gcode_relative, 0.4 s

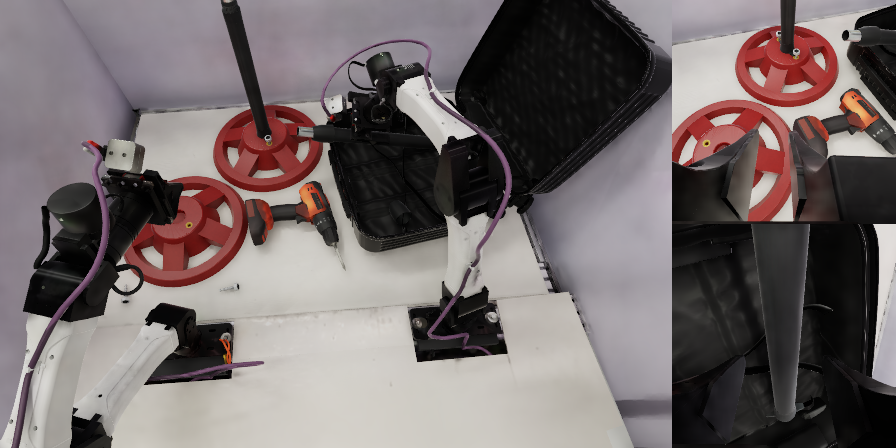R 470 -158 162, 36 34 -87, 92 -2 38, 67. L 213 252 326, 94 -25 -22, -26 -97 0, 26. Camera -200 -33 870, 49 -2 -87, -7 -100 -2

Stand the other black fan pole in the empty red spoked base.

T1 G91 G1 X10.3 Y12.2 Z-25.4 A0.3 B0.1 C-0.3 S67.7
T2 G91 G1 X0.1 Y0.3 Z0.0 A0.0 B0.0 C0.0 S25.4
